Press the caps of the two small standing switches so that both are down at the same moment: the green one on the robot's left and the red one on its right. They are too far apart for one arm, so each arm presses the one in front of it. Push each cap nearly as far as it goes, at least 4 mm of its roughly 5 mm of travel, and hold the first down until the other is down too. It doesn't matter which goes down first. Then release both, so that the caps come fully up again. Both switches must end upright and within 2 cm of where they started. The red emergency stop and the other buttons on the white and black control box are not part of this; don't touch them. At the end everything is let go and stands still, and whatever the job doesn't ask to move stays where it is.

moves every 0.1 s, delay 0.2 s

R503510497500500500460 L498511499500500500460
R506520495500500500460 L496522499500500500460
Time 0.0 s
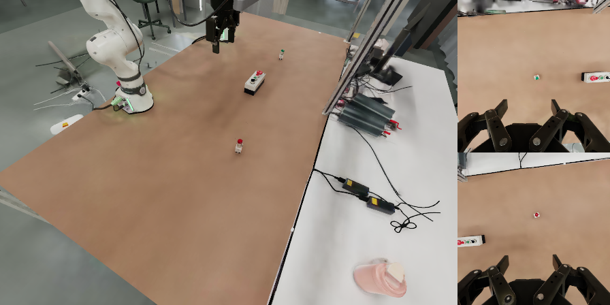C553 R502582415504600499448502415088e394527469 L631579631495600498448496415088e533531692

R512539489500500500460 L493542498500500499460
R517555485500500501460 L489557497500500498460
R521567481500500501460 L483568498500500498460
R522573478500500501460 L478573500501500498460
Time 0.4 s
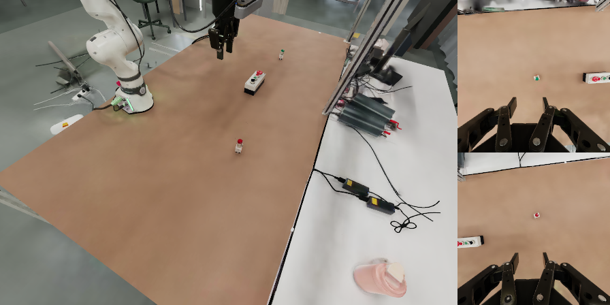C553 R504588414504600500448502415049e395528468 L632586630495600498448496415052e533531692

R522574477500500501472 L475574502501499497465
R521573476500499501488 L475573503501499497481
R521571476 L476572504501499496491
R521570476 L477571505501499496500
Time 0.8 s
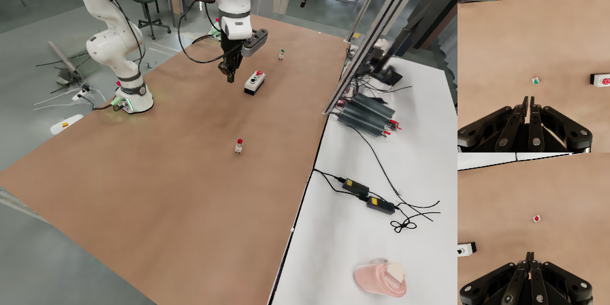C553 R510610409502600501447502415002e403529464 L629610628494600499447496415005e531530693

R522570476499499501500 L479570504501499496500
R522570476 L480570504501499496500
R521565477 L483565503502499496500
R520560477 L487561501502500496500
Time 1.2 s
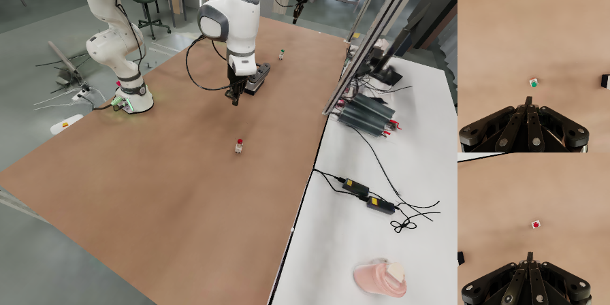C553 R516633404501600501446502416000e413534458 L623634628495600498448496415000e530530693

R518547478 L491551499502500496500
R517537480498498501500 L494543498502500497500
R515524482 L497531498502499497500
R513516484498498500500 L499521499501499497500
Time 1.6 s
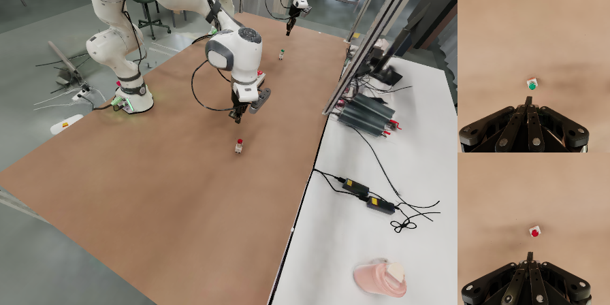C553 R521652400501600502446502416000e423539452 L618652628497600499448498415000e532531691

R510507486498498500500 L501511499501500497500
R508501488498497500500 L502504500
R506498489498497500500
R505497490498498500500 L502499499
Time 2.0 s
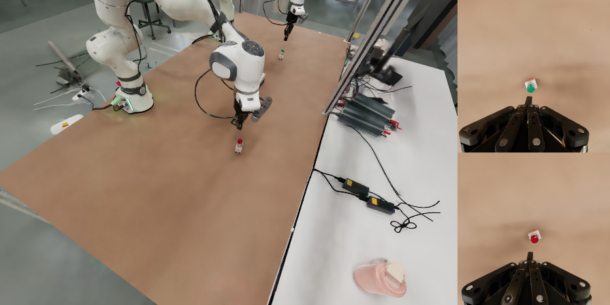C553 R523658398500600502446502416000e427543450 L617660628498600499448498415000e535532689

R504497491 L502499499
R503498491
R503498492
R502500495
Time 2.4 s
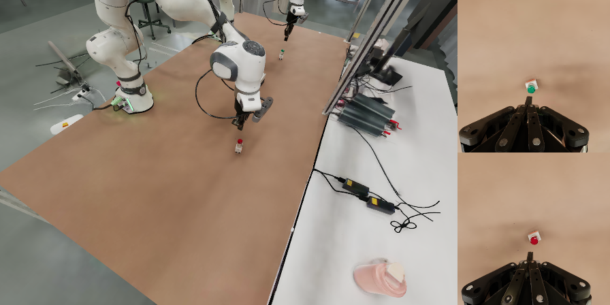C553 R524658397500600501447501415000e428543449 L618660628499600500447499415000e535532689

R501500497
hold
hold
R498499502
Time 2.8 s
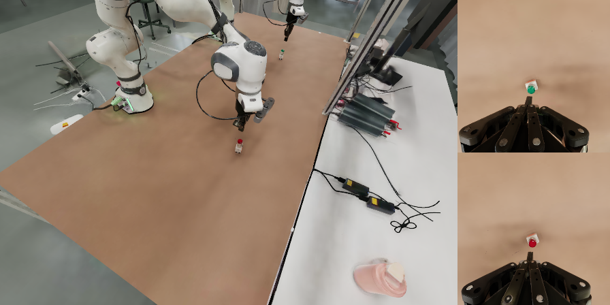C553 R525658395500600500447500415000e428544449 L618660627500600500448500415000e535532689

R498499502
R498499501
R499499501
hold
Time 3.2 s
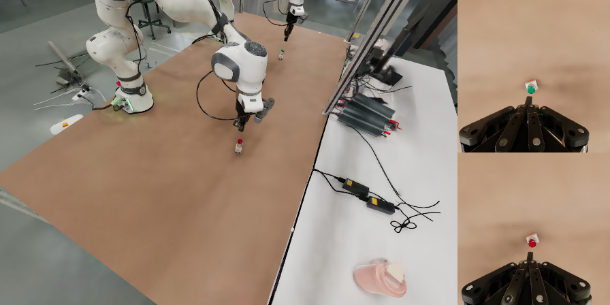C553 R525658395500600500447500415000e429544448 L618660627500600500448500415000e535532689

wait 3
R502508499 L501508500
R504516497 L502517499
R505527496 L503528499
R507536494 L504537498
R509538494 L504539498
R509536494 L505539498
R508529494 L505532498
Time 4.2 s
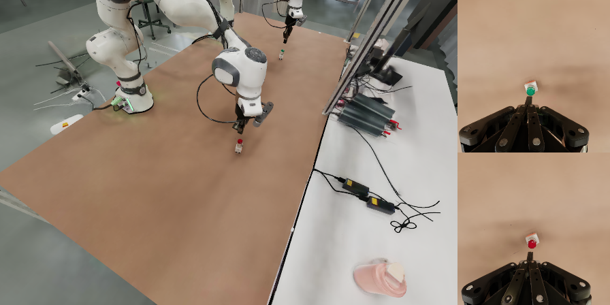C553 R524664396498600501447500415000e431546447 L617665627501600500447500415000e537533688

R507522495 L506526498
R506516496 L505520499
R505514496 L504517500
R503513497 L502516501
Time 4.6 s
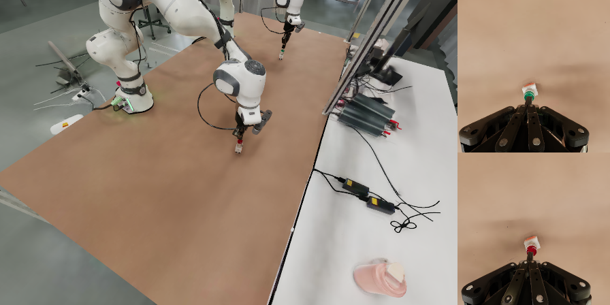C553 R525672395498600501447500415000e434549445 L617674627500600500447500415000e541535685

R501513498 L501516502
R501511498 L501513502
R501509499 L502511502
R501507499 L502508501
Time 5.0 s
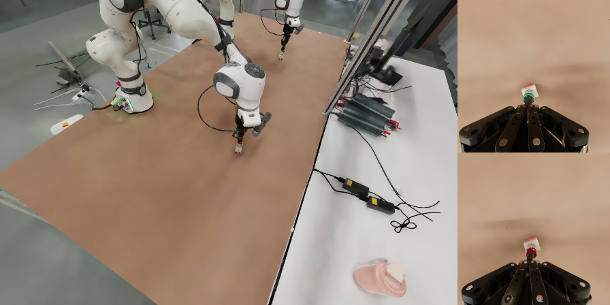C553 R525674395498600501447500415000e435550445 L617676627500600500447500415000e542536684

R501507499 L503508501
R501506499 L503508501
R500506499 L503508501
R499506499 L502507501
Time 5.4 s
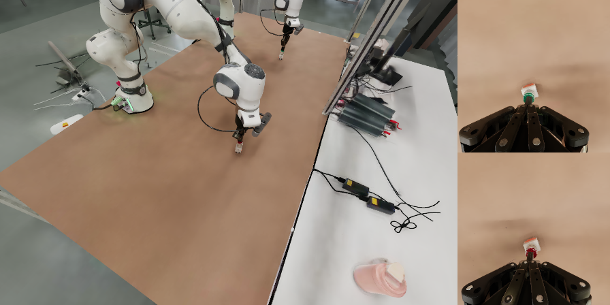C553 R525675395498600501447500415000e435550445 L617677627500600500447500415000e543536684

R498505500 L502506500
R498504500 L502504499
R497504501 L502504499
R497504501 L502504499
